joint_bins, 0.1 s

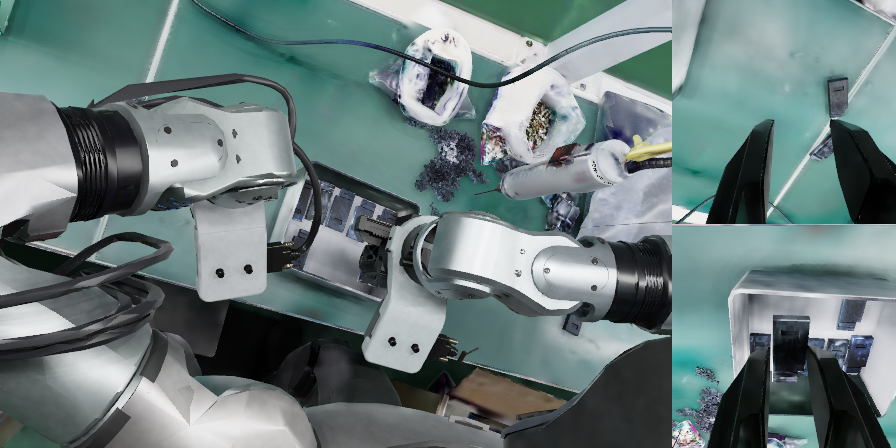R joints -89 -33 85 -26 -18 10 81, 167 -3 80, -2 0 -100, 1 100 0, 18. L joints -99 90 -107 -39 11 -3 -65, 173 173 90, -2 4 -100, -43 90 4, 32. Camera 72 229 689, 18 -28 -94, 28 -90 32

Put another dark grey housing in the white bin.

126 128 131 127 130 129 125 39 135 130 124 142 132 124 140 100
